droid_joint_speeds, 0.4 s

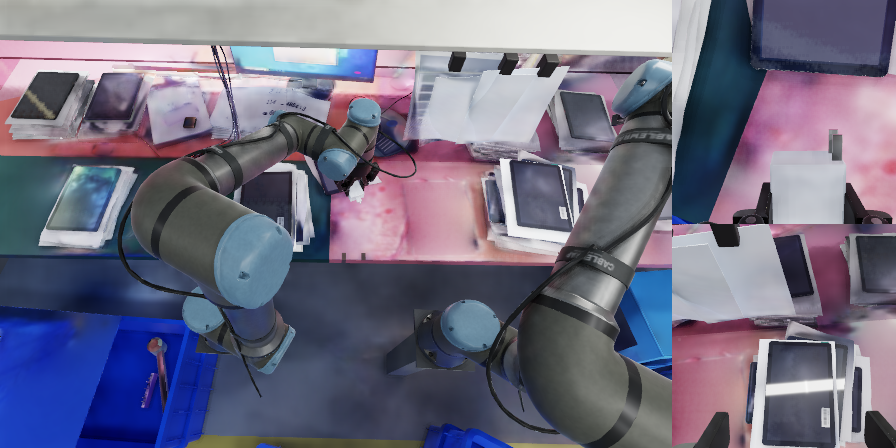R joints -117 -71 -90 -83 103 -23, 358 -571 1284, 50 -1 -86, -2 -100 0, 88. L joints -115 -98 -109 -64 90 -50, 398 -27 913, 0 0 -100, 43 -90 0, 45. Camera -178 13 1790, 46 1 -89, 6 -100 2

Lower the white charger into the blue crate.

[0.00, 0.00, 0.00, 0.00, 0.00, 0.00, 0.00, 0.68, 0.47, -0.48, 0.00, 0.01, 0.39, 0.94]
